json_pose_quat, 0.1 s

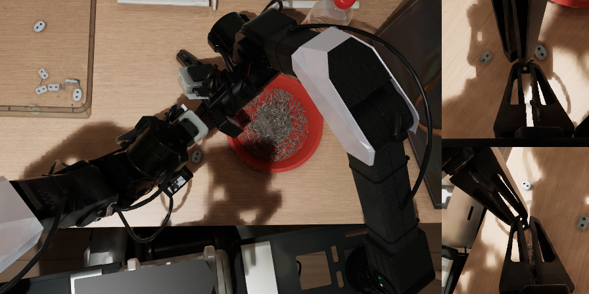R 250 -38 85, -49 76 -43, 82 25 -51, 6. L 234 -23 84, 30 -44 -85, -83 -57 0, 8. Camera 149 -19 850, 10 -9 -99, -14 -99 8
{"right": {"position": [0.250, -0.038, 0.085], "rotation": [0.523, -0.602, -0.594, -0.105], "gripper": 0.006}, "left": {"position": [0.234, -0.023, 0.084], "rotation": [0.131, 0.850, -0.448, 0.245], "gripper": 0.008}}

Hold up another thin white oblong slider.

{"right": {"position": [0.253, -0.043, 0.088], "rotation": [0.522, -0.602, -0.595, -0.108]}, "left": {"position": [0.233, -0.022, 0.087], "rotation": [0.133, 0.846, -0.455, 0.245], "gripper": 0.003}}
